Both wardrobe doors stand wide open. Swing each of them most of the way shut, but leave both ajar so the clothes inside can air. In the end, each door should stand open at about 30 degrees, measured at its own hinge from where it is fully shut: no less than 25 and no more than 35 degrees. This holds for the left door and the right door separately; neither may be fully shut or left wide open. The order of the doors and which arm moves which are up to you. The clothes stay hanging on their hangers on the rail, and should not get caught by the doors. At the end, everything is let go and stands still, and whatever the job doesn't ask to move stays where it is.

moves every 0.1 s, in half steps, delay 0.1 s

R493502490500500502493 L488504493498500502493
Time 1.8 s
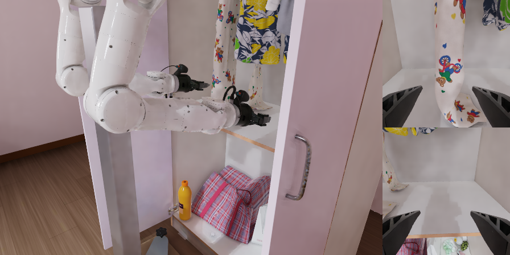C523 R564584480576521561562501422072e456546393 L516573558582513556557497418072e401550476

R487506481498500504493 L477508488496498504493
R471514454495502510489 L444520472492496507488
R456518435493502514492 L418526461487496511492
R442524408491502517488 L391538447481494517488
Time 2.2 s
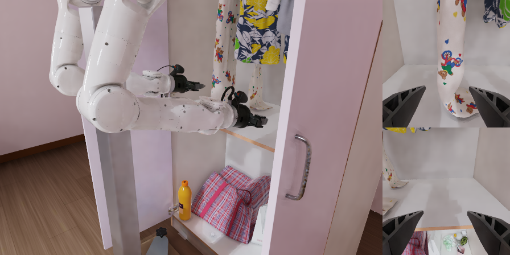C523 R560585474576525560562503421061e452544389 L509575554580518557558495419061e395547471

R433528394491502521492 L375540442479494519492
R431530383489502521489 L365542441479494519488
R431528383489502521492 L363542443481494519492
R434528380489502521488 L361542447481494519488
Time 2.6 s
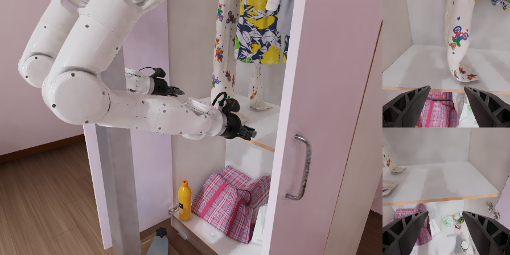C523 R546591451571541557560507420045e440533376 L483583542574537556563491423045e378535458

R435528380489502519492 L361542449481494519492
R438528376489502517488 L359542453483494517488
R440528376489502517492 L359540455483494517492
R444528372489502517488 L356540461485496517488
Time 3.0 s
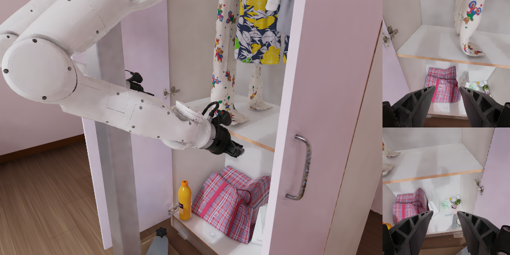C523 R534596428566554553558510419031e432519366 L456591533567551553567488427031e366519450

R448526372491502517492 L358536465485496515491
R452528371491502515489 L354538469487496515488
R456528369491500513492 L351538473487496513492
R462526365493498514489 L351538479487500513489
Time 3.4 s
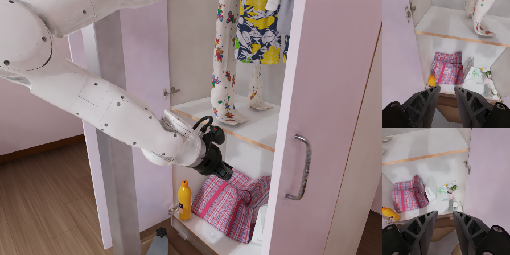C523 R525601407561561550556512418019e430509360 L432596528562560550570487429019e359506447

R469526364493494514492 L353536487487502511492e486464501
R478524368495492512492 L358532495488506507492e488480507
R486522371497490512500e532496472 L361530505490504505495
R496520377499488512494e544510473 L369528516490508505493
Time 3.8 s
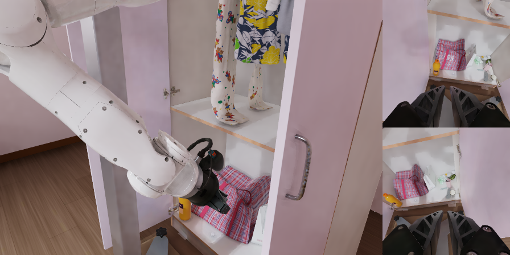C523 R519605382552568552559516421004e434503353 L404603525561567543568484429005e355499448

R512518380499488510500 L374526520490510503500
R525516389499488508500 L384522535492510501500e485528547
R533514396502490506500 L393520543494510502500e491542550
R544512409502492504500 L408516560496506500500
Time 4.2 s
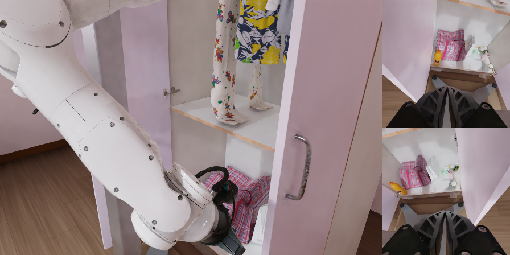C523 R521608360541570558565521427000e446506347 L380608528563570533563479425000e351501458

R551510415500492504500 L415512569498506500500
R558506432500494502500 L431508574498506500500
R560506444502496502500 L443506575
R551504461 L462504568
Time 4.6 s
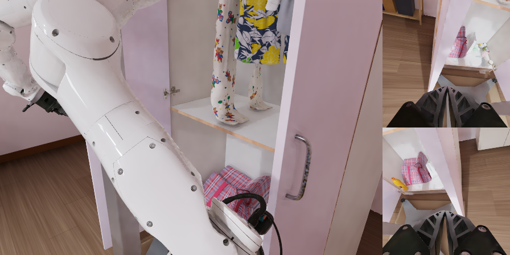C523 R531610345536571561569524432000e463511344 L364610540565571528560476424000e349507472

R546502471 L472502558500502500500
R529502482 L485500541
R521500489 L492500532
R510500497 L499500514
